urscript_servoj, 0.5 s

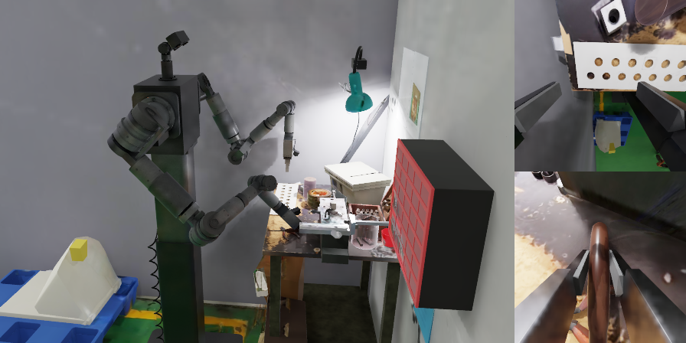R joints 137 -81 -143 -84 25 69 26, 518 -47 22, 57 32 -75, 48 -88 -1, 20. L joints -116 -87 106 -110 -13 135 -22, 449 422 120, -1 1 -100, -1 -100 -1, 80. Camera 516 -1714 871, -10 93 -34, 99 10 0
servoj([2.3905, -1.4224, -2.4984, -1.4723, 0.4432, 1.2119, 0.4498]) # right
rq_move(190) # right
servoj([-2.0172, -1.5162, 1.8466, -1.9265, -0.2235, 2.3519, -0.3787]) # left
rq_move(0) # left

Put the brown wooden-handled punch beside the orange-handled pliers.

servoj([2.3664, -1.4012, -2.4964, -1.5246, 0.4040, 1.1720, 0.4695]) # right
rq_move(255) # right
